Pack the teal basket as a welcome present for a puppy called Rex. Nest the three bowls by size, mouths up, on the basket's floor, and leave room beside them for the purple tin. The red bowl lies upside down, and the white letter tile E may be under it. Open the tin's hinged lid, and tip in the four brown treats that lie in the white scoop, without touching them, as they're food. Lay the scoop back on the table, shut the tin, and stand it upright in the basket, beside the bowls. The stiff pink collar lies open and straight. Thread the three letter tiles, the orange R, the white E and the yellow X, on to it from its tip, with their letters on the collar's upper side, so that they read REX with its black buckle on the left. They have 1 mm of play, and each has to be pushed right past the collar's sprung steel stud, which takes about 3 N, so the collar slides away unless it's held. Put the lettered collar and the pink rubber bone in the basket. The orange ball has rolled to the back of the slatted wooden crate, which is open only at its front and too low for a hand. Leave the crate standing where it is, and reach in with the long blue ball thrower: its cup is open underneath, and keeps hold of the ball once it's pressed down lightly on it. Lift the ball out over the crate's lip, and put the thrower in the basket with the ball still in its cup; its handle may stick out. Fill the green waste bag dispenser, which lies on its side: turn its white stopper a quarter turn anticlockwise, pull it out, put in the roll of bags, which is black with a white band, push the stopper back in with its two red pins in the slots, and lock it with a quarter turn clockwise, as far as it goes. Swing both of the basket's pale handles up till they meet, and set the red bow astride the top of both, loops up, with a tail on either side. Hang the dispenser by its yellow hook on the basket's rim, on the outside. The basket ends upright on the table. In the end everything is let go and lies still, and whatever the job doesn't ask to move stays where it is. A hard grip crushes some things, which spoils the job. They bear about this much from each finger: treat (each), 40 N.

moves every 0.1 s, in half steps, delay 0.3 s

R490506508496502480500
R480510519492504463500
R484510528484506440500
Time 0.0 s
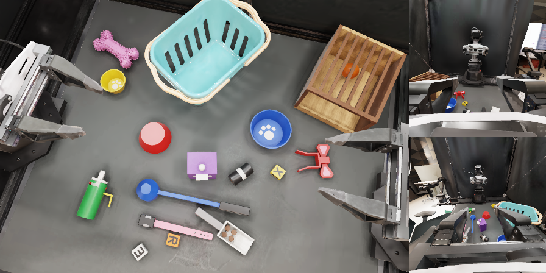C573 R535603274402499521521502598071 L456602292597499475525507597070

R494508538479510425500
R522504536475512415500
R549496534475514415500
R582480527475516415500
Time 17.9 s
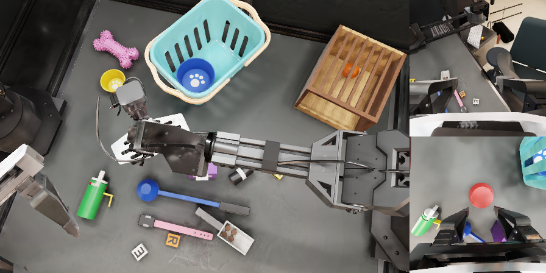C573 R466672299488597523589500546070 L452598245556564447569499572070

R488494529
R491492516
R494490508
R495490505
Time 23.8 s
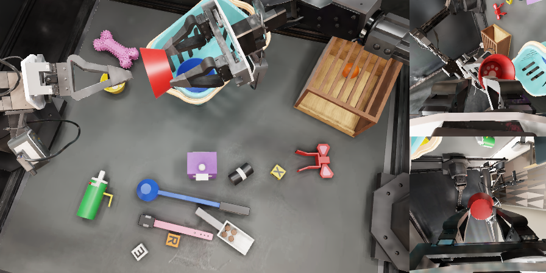C573 R479608312410526465530481407062 L469596304593531520537417459027

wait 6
L523512501505494505500
L548524502509490512500
L551520507506490509500
L541506509
L524494505
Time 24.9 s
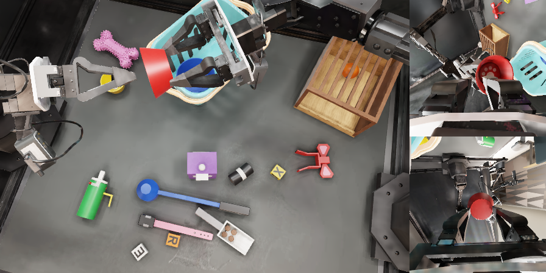C573 R479608312410526465530480407062 L473600304591535523542420458027

L512488499
L505484497
L504484499
L503486497
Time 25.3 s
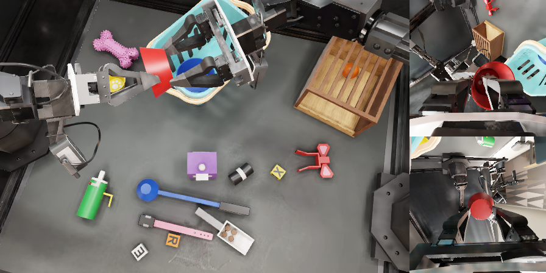C573 R479608312410526465530480407062 L478602305589537526545421458027

L502484498
L500488500
L500492500
L500494498
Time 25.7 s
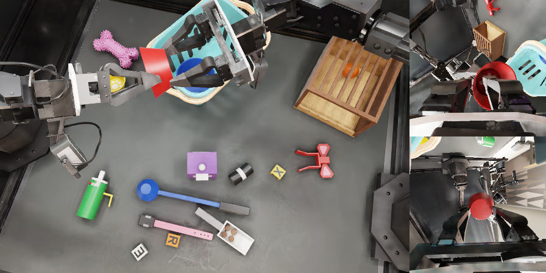C573 R479608312410526465530480407062 L478602305590536526544421458027

L500496500
hold
hold
hold
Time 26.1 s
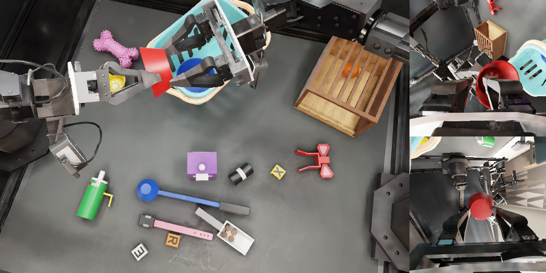C573 R479608312410526465530480407062 L478601305590536526544420458027

L500500498500502500473
L500500500502502500473
L500502500502500502486
hold
hold
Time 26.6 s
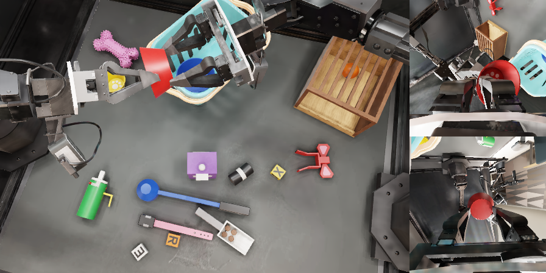C573 R479607312410526465530480407062 L478600305590535525543420458004

hold
hold
hold
hold
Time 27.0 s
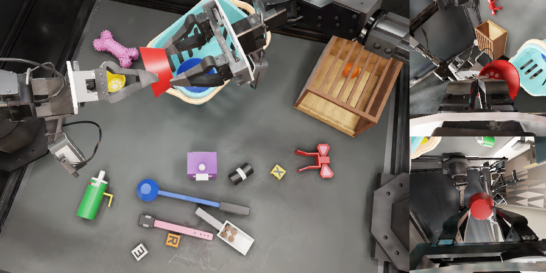C573 R479608313410526466530480407062 L478600305590535526544421458003

hold
R500502500500500500514
R500500500500500500510
R500502500500500500507
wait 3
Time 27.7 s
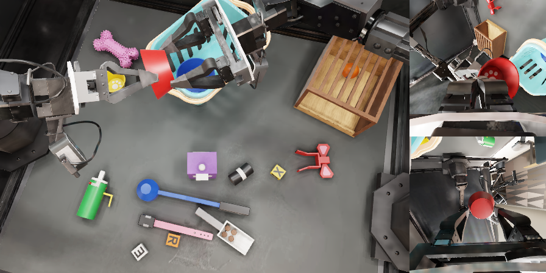C573 R480608313410526465530481407070 L478601305590536526544421458002

R513496505
R527490510
R547488516
R565482524
R558484522
R544488515
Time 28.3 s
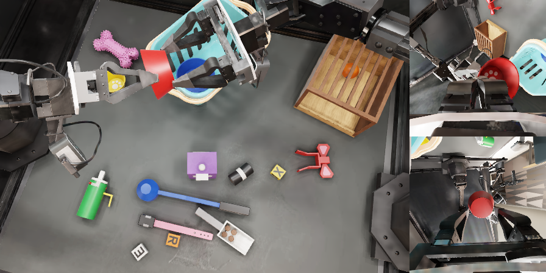C573 R482607314410526465531480407070 L478601305590536526544421458002

R526496505
R514498499
R507500496
R508500498
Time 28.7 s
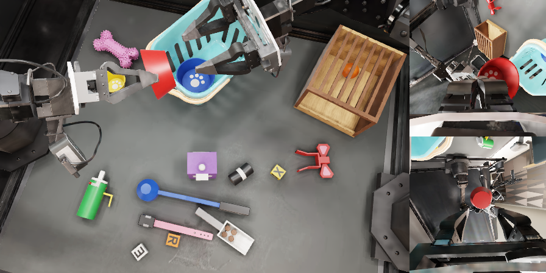C573 R489604317410526465530481407070 L478601305590536526544421458002

R508500498
R508500498
R506498499
R504500499
hold
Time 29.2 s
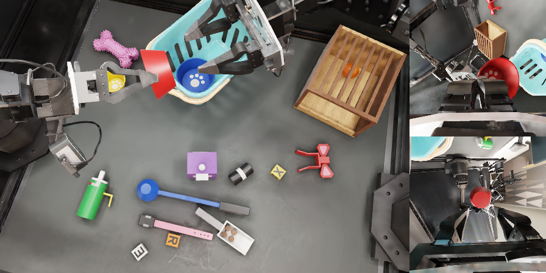C573 R490604317410526465530481407070 L478601305590536526544421458002

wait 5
R495486489513488503500
R491474479528476504500
R488456466547460508500
R485452458559450509500
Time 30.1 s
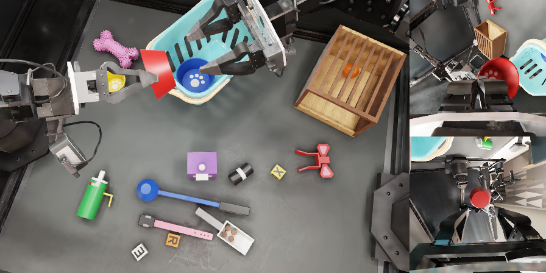C573 R491604316411527464532482407070 L478601305590536526544421458002

R487456452566444510500
R491458453568444509500
R502466463571444505500 L505510532495486507498
R512472473574444502500 L512522563491474514498
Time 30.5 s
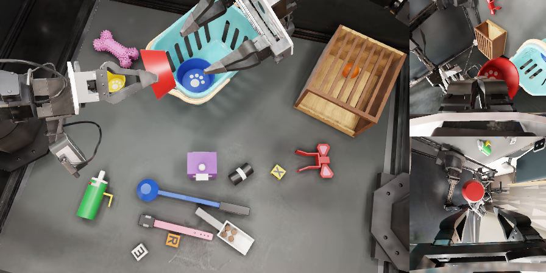C573 R490595311420536452555514418070 L478601305590536526544421458002

R518478482576444499500 L516540607485456526498
R520486489574446500500 L514554634479444535498
R519494494573446498500 L504564645472440541498
R518502498571446498500 L495570643464440541498
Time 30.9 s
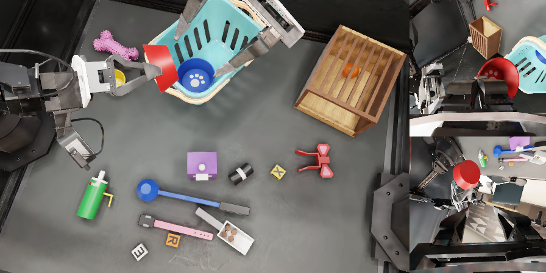C573 R493589306436557448577545455070 L480603314583543535554423467002

R516512500569446497500 L490570627455444537498
R515518505567448495500 L488568611446448535498
R512528510565448496500 L499560586438450532498
R511534514564450494500 L509552568433450529498
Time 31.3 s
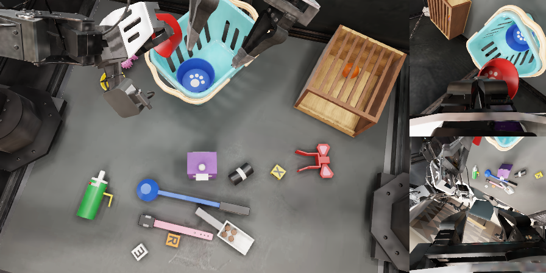C573 R498588305453579460585553505070 L481615339553569549577437505002

R518534518561448490500 L528540541426452527498
R524530517561444488500 L541532519422454526498
R530526522558440483500 L552522496413468522498
R532520526557440479500 L562514482405480517498
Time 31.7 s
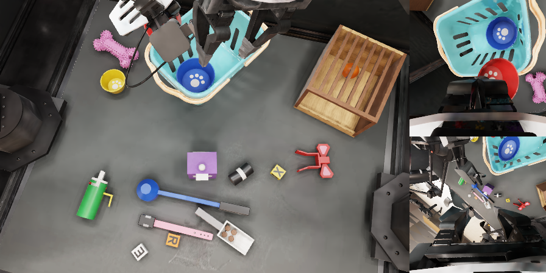C573 R502594308467592480577539551070 L482625353523593530578464551002

R525512521545452480500 L552520476425488511499
R515506513531466485500 L536528476450494505499
R508500506517482492500 L520548471473500500499
R500498500510492498500 L512564473489502496499
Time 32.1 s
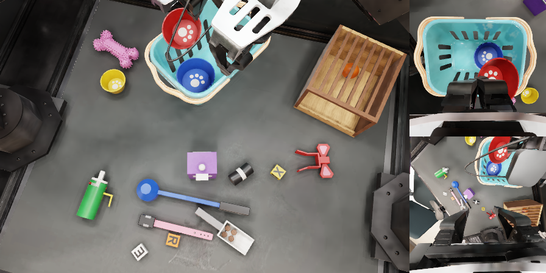C573 R508599312482598502554509584070 L492631353508598483568507572002

R495496497 L504592481495502497499
R493496497 L500612482
R493496497 L498612482495504497499
R493496495 L498602484
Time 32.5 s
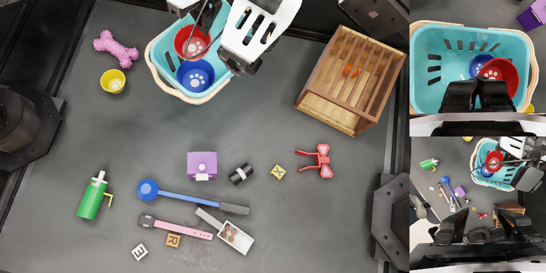C573 R510599313485599507549501587070 L495643351507596473567515573002

R493496495 L499574486
R495498497 L497550488
L498528490
L498518490
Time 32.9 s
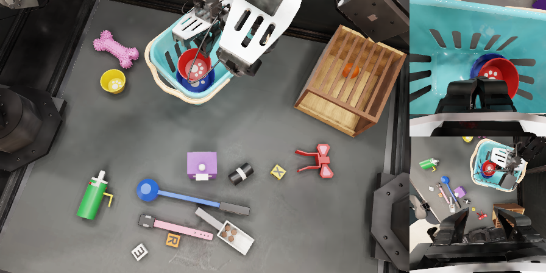C573 R509599313485599508548500588070 L495663350507596473568515572002

L496512491
L496512491
L496504491
L496498491
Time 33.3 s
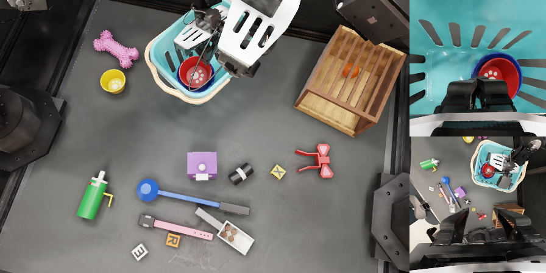C573 R509599313485599508547500588070 L495668349508596473568515572002

L496498491
L496498491
L496498491
L496496493
L496494493
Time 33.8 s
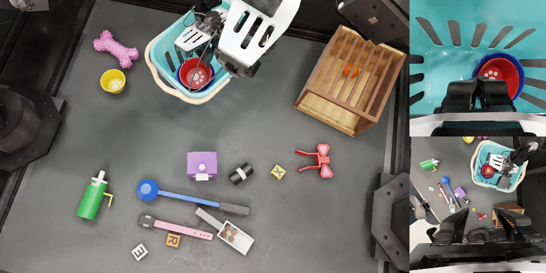C573 R509599313485598508547500588070 L495669349508596472568515572002

L499494496
L500496498
L500494498
L500496498
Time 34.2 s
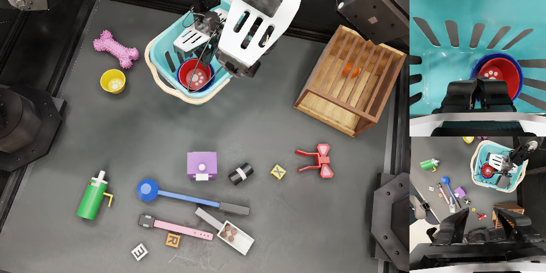C573 R509599313485598508547500588070 L495669349508595471568516572002

L500496500
hold
hold
L502496502
hold
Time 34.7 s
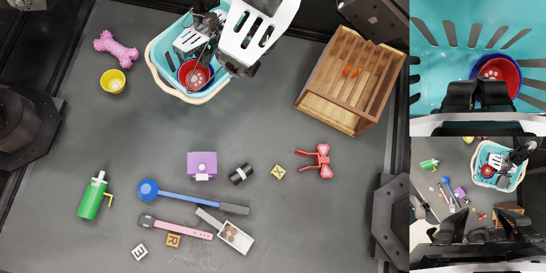C573 R509599313485598508547500588070 L495669348508595471569516571002

hold
L502496502
hold
L502498502
R464500520508500519500 L502498502502500500514
R427498539518500535500 L500498500502500500513
R405502552525500546500 L500474502500500500509
R399504553525500548500 L500450508
R436504535515500531500 L499414515
R472506514505502513500 L498388519
R495506503 L490388521502494498500
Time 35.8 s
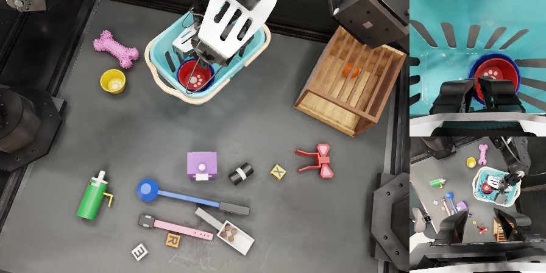C573 R494598321461589521547500588070 L495666348507595471569516570013

R500506500 L482400520502488498500
R502504502 L438420534498468500514
R502504502 L398430547496450501514
R500504500 L363452547494436501509
